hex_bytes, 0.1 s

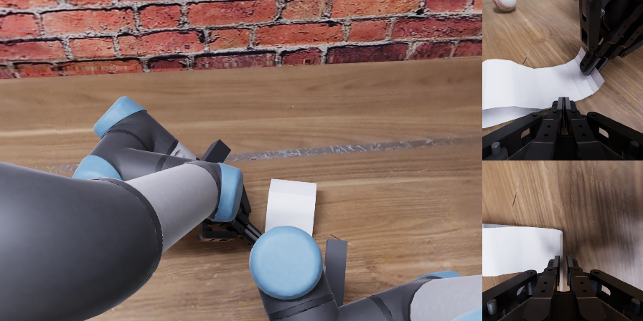R 64 764 401, 6 91 41, -12 42 -90, 8. L 16 768 476, 71 61 -35, -44 0 -90, 1. Camera 799, 0 77 64, 100 0 0

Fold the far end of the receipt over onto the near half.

800800800800800800FFF7E07B87D1800800800FFF
